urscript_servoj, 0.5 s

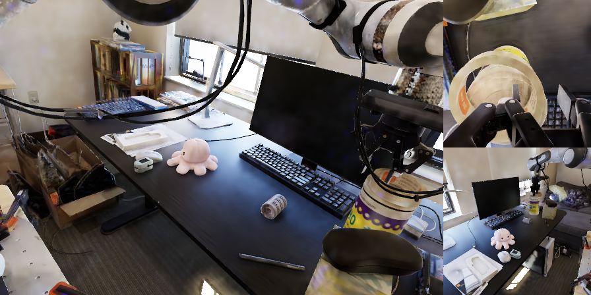R joints -38 52 5 -53 -3 105 -23, 641 -438 230, -1 2 -100, 17 99 2, 46. Camera 60 -447 474, 72 54 -44, 64 -76 13
servoj([-0.6545, 0.9158, 0.0938, -0.9215, -0.0534, 1.8262, -0.4031])
rq_move(120)

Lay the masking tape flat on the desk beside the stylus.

servoj([-0.6496, 0.9063, 0.0893, -0.9486, -0.0605, 1.8654, -0.3976])
rq_move(254)
